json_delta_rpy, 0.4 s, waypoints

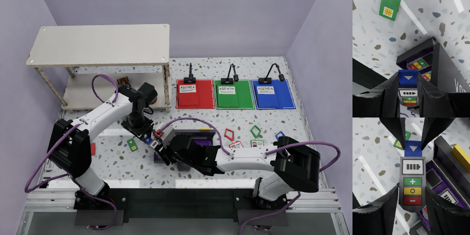R 170 69 115, 51 72 -47, 81 -58 -2, 40. L 220 136 108, -2 6 -100, 79 -61 -5, 29. Camera -176 -5 964, 49 2 -87, 0 -100 -2

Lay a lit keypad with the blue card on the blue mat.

{"right": {"position": {"x": -0.1, "y": -0.4, "z": -0.5}, "rotation": {"roll": -0.2, "pitch": 0.1, "yaw": 0.0}, "grip": 0.00}, "left": {"position": {"x": -16.5, "y": -18.9, "z": -1.4}, "rotation": {"roll": -3.6, "pitch": 1.6, "yaw": 0.0}, "grip": 0.00}}
